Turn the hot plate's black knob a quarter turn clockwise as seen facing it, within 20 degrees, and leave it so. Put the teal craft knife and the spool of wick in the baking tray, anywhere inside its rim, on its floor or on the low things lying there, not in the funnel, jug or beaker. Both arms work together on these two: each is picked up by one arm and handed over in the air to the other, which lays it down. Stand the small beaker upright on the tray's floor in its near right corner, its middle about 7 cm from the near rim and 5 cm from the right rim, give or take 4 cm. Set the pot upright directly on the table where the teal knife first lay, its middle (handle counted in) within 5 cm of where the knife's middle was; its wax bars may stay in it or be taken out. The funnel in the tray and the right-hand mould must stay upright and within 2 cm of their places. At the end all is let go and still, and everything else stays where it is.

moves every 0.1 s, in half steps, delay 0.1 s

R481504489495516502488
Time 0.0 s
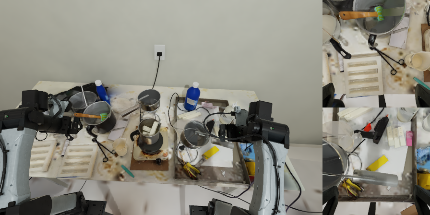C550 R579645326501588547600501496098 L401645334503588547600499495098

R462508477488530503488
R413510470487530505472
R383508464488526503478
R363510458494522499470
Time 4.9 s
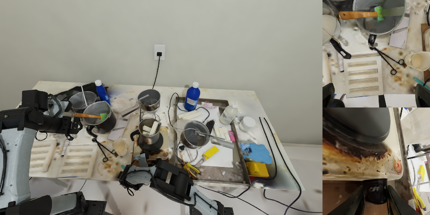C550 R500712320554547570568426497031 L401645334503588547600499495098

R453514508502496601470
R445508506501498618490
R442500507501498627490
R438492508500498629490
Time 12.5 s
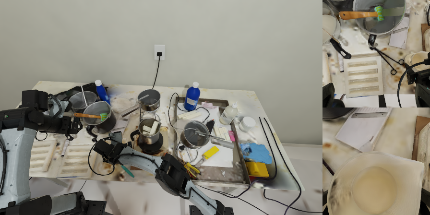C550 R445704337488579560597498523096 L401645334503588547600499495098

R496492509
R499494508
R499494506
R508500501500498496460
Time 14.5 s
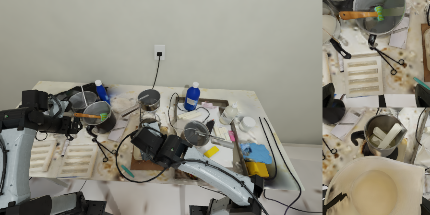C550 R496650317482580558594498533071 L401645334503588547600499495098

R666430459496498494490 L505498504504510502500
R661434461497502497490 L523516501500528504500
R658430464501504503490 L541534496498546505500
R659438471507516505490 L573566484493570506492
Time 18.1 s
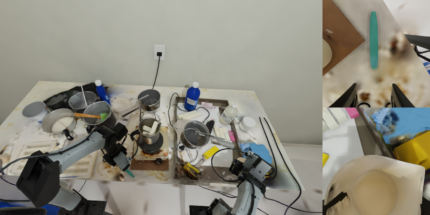C550 R608698309532578554586501449071 L449703315511599488436498423041

hold
R503508503502500496490 L520518504504498495492
R507514505502500495490 L537534510510496491492
R504528502501502498490 L538558503508496492493
R502536496497502501490 L529578493504496495500
R501528498 L513580486500496500500
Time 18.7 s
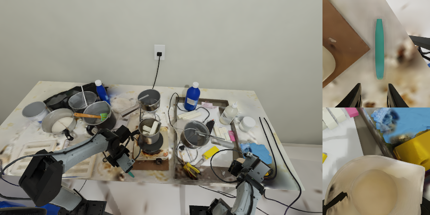C550 R608701309532577555586501449071 L453707314513599490435500424032

R501518498 L505572485497496501500
R504506500 L502544495
R504502500 L504524502
R503504499 L505512504503496497500
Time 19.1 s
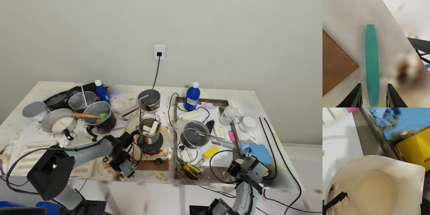C550 R608703308532577555586501449071 L453717311511599487435497424031

R501506498 L502510501
R503506497497502501528 L499510497
R502506496497502501528 L497508497
R488516488492500508524 L497506497
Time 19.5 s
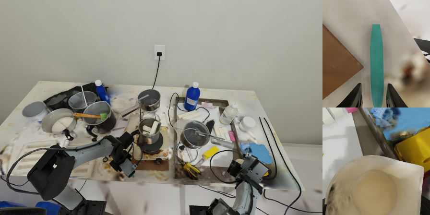C550 R608703309532577555586501448085 L454717312512599488435499424031

R474528475485498513500 L501504498
R455516452481498518500 L499500493496494500469
R443498431478500521500 L498498484491492500469
R443444416481504509495 L511476481487478494488
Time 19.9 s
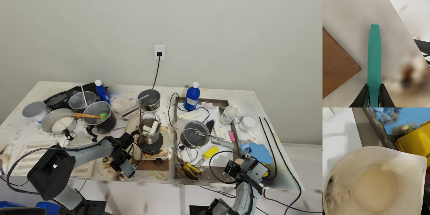C550 R606704306530580552586501448097 L454718311512598488437498422014

R450398410485508500495 L522454479484464486488
R449360423491508492485 L551414498487446475488
R443354431493504490487 L577380523492432464490
R418364462502490496482 L599354543499424454490
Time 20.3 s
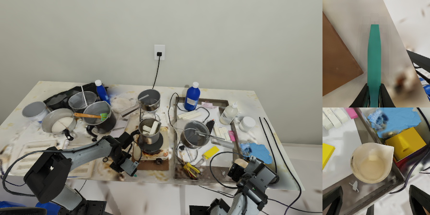C550 R602683297540575553583495445084 L457713310521597485452497412014

R401378492511474500488 L605348544499420447490
R375390526523454508486 L601348540498422445490
R364396545532442512492 L601346544501422442490
R358406560535436520490 L596342555503422438490
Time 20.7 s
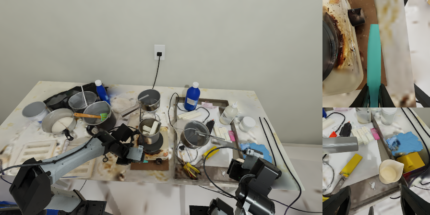C550 R586659300530566569593495464063 L472693315546589499488505401014

R362410566537438525493 L592338564506422433490
R364410571540444533492 L580340572507422429490
R361408579540446539495 L573338578511422426490
R351410577539450545494 L558350578512424427490
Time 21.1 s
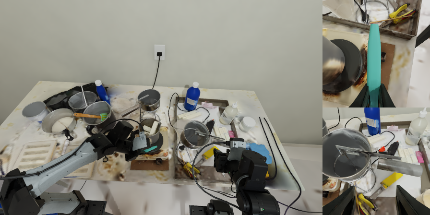C550 R562647311492553584600509503052 L484675320565574518525502403014

R345412574539452550500 L543360576512428429490
R340428565533458554500 L528388567510436437490
R343446560526462555500 L517406560511444444490
R349466550515468550500 L511420551514454454490
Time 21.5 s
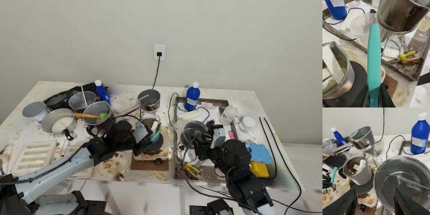C550 R536639321457535583590527535047 L491662327574554539552491415014

R362476542510474546500 L504424545515460461490
R388480532507482538500 L501428538516470468490
R413482523505490533500 L500432530516476472490
R442482518504496526500 L498440525516482479490
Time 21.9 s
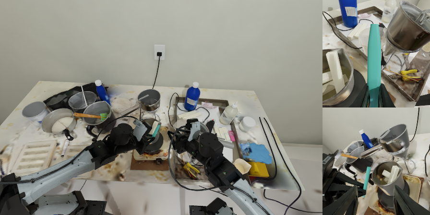C550 R513641328438526574576542549047 L493660330574546550562483423014

R459478515504498521500 L497446521516486483490
R471486511503500514500 L496448518516488488490
R479498508500500509500 L495452517516490488490
R488500503 L495454515516490489490
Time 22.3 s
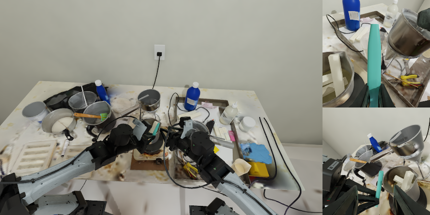C550 R505640330434520573571548552047 L494658331573543552564482425014

R494502504 L495454517516492489490
L494458513513492490490
R499504502 L496468509510496493490
R499506502 L499480506506498496490
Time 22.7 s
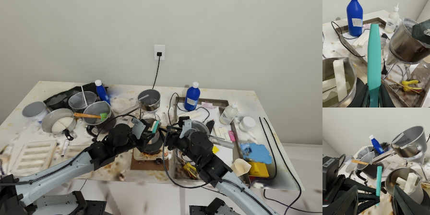C550 R504639330434518573570549552047 L493654332573538556566483426014

R500506500 L500492504
R500506500 L501496503
R500504500
hold
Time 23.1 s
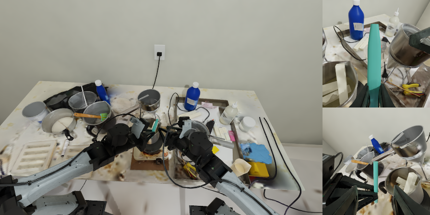C550 R504639330434518573570549552047 L493653333573536558566483427014

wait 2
R479498523504500502500
R458494545507500505500
R445502561504500502500
R442498562504500502500
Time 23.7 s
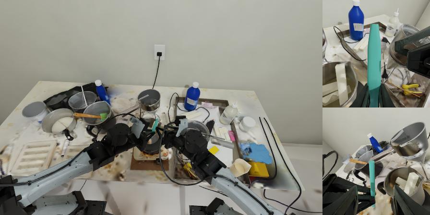C550 R500644334434521572571549550047 L493652333573536558566483427014

R465466539510500507500
R483450519513500510500 L501504498
R494452504511500509500
R497456503510500507500
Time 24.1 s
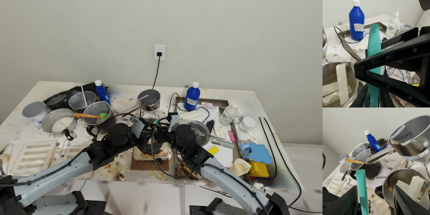C550 R495647340435522572572549550047 L493652333573536558566484427014

R497460501508500506500
R499462502508500506500
R499468502507500505460
R500480500503500503460
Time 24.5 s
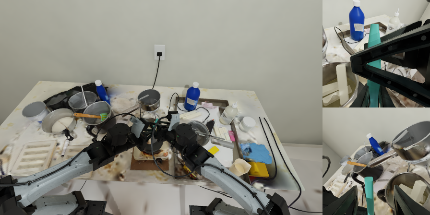C550 R495644340434519573571549551037 L493652333573536558566484427014

R500490500502500501474
R504496502500502500492
R504498502501502498494 L500504500
R504498502501502498494 L500506500
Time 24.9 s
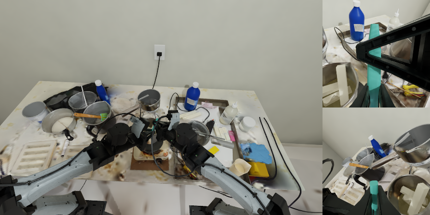C550 R494642340434518573570550552007 L493652333573535558566484427014

R504498502501502498494 L500504500
R504498502 L501506498
R504498502 L501506498
L501506498
L498506499
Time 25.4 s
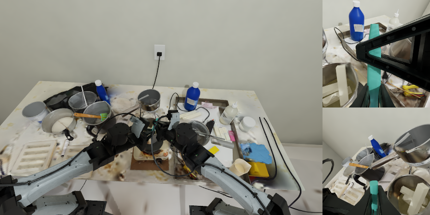C550 R494642340434518573570550551007 L493652333573535558566484427014

L498506499
L498506499
L497514497496500505538
L493522495494500508538
R496510494496494498494 L468524473491500511527
R489524484491488496494 L443518455490500513500
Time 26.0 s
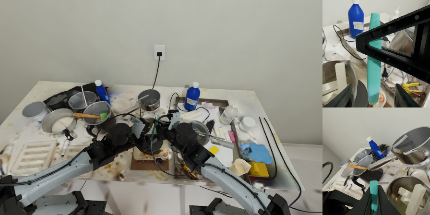C550 R495642341435518574571548550007 L493653333573538557566484427050

R516526494483490488494 L399508441487494514500
R541524505478494480494 L369500436486490516500
R594494519475510472494 L345526460479480523500
R630474522473522466494 L337564483469474532500
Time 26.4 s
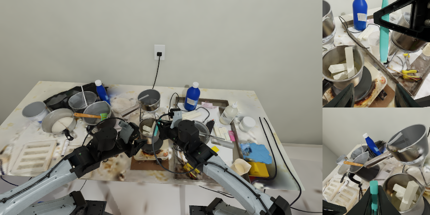C550 R500642343438525574575546547007 L479651325570543557569483429050

R650460517475528463494 L337596498460470537500
R655466515472530459494 L341604500456472535500
R658498519469532456494 L342594496459474528495
R659528526467532455494 L347582494462478523495
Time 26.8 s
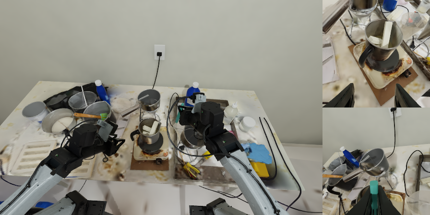C550 R526624350459533585589535529007 L451660328550561561584484448049

R663570532463532455494 L349580491469480517500
R664586535463532455494 L354580490473482512500
R660598529461526459494 L352580490477482507500
R656600522460522463494 L354578490482484505500
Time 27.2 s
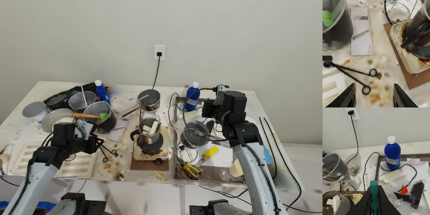C550 R556625356489547587599516504007 L423671331531574559594485470046

R645618509452516470494 L352574490488486501495
R636632498444514478494 L354576489492488499495
R611654481434506491494 L356576485496488498500
R595668467426500500494 L357570488502488496500
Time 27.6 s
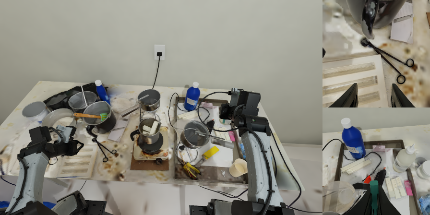C550 R582640358511565576599499487007 L394684330521580556598482490041

R572678455422496509494 L360566485506486496500
R557682449420492518494 L365564485506484496500
R540688450425492522494 L390546491508488497500
R531692455429492523494 L409528499509492500500
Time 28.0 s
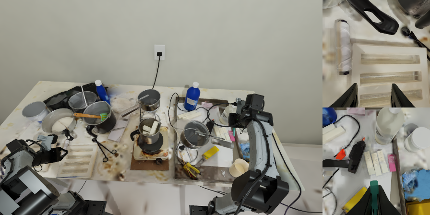C550 R599664353514587547599492485007 L370698325517582555597476506041

R511694459438494523494 L434510506510496502500
R498700460439496524494 L450504504510498502500
R485678459449498521494 L467502501508498501495
R482652466459498519494 L476502500507498499495
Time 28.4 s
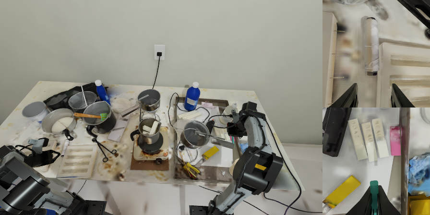C550 R604690349507598520599495489007 L359702324515581557596475510040

R481614470471500516494 L488496503
R482590472477500514494 L494494504
R480574471479502513494 L498490505
R476568470478502515494 L498492504
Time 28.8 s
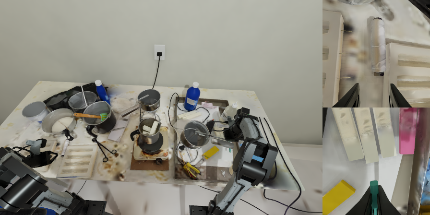C550 R605703349505599511599496490007 L357703324514580558596475510037

R475558467480502515494 L498492504
R476550465480502515494 L501492503
R476544465483502514494 L501494503
R474542465483502514494 L502496501
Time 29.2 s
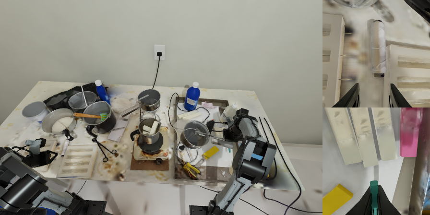C550 R605706349505599509599496490007 L357703325514579559596475510037

R474544465483502514494
R475542463482502516494
R479536469484502512494
R481524479489502510494 L503502497
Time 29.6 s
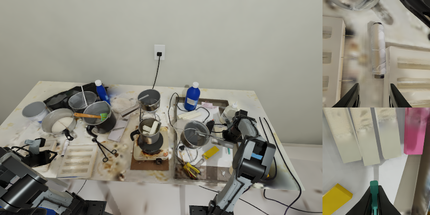C550 R604709347504600506599497490007 L356702325514579560596475509037

R486510487494502508494
R492500494
R496498498
hold
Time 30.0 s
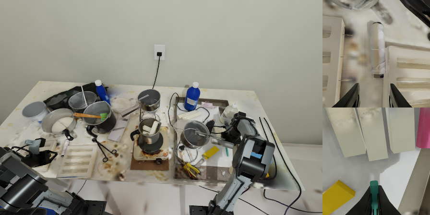C550 R602711345500600502599501490007 L357702325515579560596475509037

hold
hold
hold
hold
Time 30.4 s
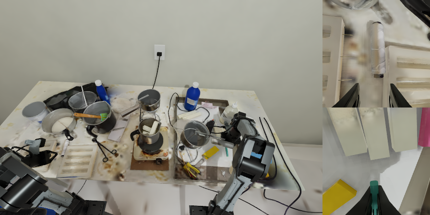C550 R602711344499600502599501489007 L357702325515579560596475509037

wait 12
R503512503503500499494 L498514519497498497500
R503522508503500497494 L496526540495496491500
R501532503 L496538555493498490500
R497542492498500499494 L492538568494500493500
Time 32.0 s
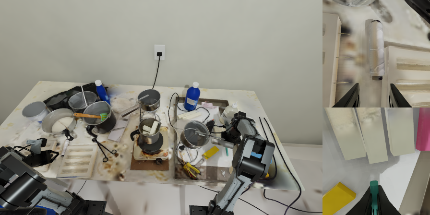C550 R602711346500600503599501489007 L358705327518579558595471510037

R497536488 L486530562
R500524491 L483526549
R501514494 L484524537500494504500
R501510494 L486526533499496506500
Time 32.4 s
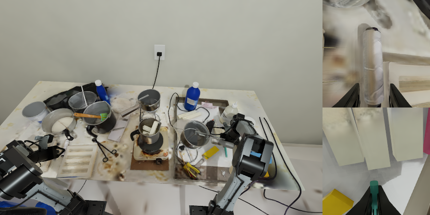C550 R602715345499600503599501489007 L359711334523579557594467508037

R499510493 L492530527497498503500
R497510492 L500532524
R497510492497500501526 L497524516
R499506493497500501526 L495514511
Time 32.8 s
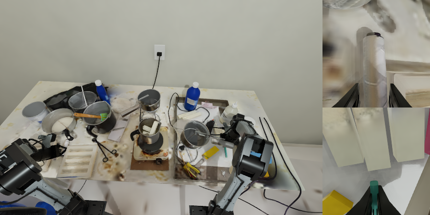C550 R602716345499600503599501489010 L360715338523579557594467508037

R501502498500500500519 L494510504
L497512503
L497512503
L497512501
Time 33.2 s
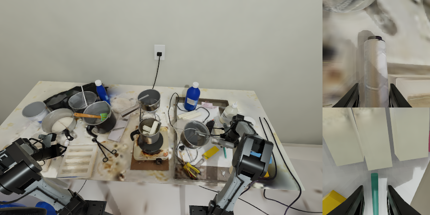C550 R602716345499600502599501489032 L359715339522579557594468508037

L499510502
L500506500
hold
hold
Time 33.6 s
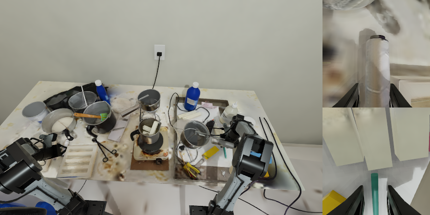C550 R602716345499600502599501489032 L359716339521580556594468510037

hold
hold
R496500489495500502500 L500500500498500499464
R490500478489500504500 L500500500498500499464
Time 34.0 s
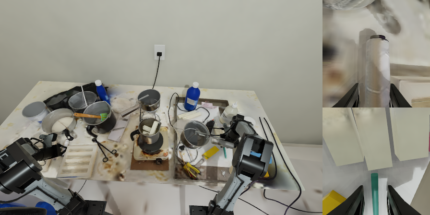C550 R602716345499600502599501489032 L359716339521580556594469510032

R491472481491502505500 L507502494498502495475
R493442486494504504500 L516504488495504491475
R500388515515510496500 L511482479495502491475
R509338545535516485500 L504460471497500492490
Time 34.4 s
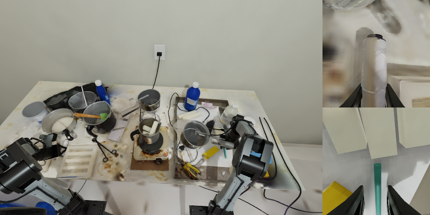C550 R601715342497600498599502488032 L359716339521580556594468510027

R499300552556522477506 L492436468499488493490
R485284550568524473506 L478410471503476499490
R460290541574520476508 L499374467512464507490
R448302538576516481505 L527354457516454514490
